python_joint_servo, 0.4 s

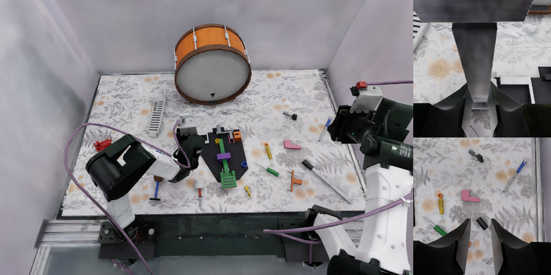R joints -20 51 61 -46 -17 -12, 256 -355 261, 82 1 -57, 1 -100 0, 25. L joints -45 105 35 44 -49 -20, 362 114 57, 95 12 -28, 12 -99 1, 18. Camera -126 23 853, 51 2 -86, 0 -100 -2
right.servo_j([-0.355, 0.896, 1.058, -0.805, -0.301, -0.207])
right.gripper.move(0.025)
left.servo_j([-0.791, 1.830, 0.615, 0.774, -0.857, -0.356])
left.gripper.move(0.018)

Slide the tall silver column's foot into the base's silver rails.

left.servo_j([-0.792, 1.859, 0.610, 0.806, -0.839, -0.349])
left.gripper.move(0.000)
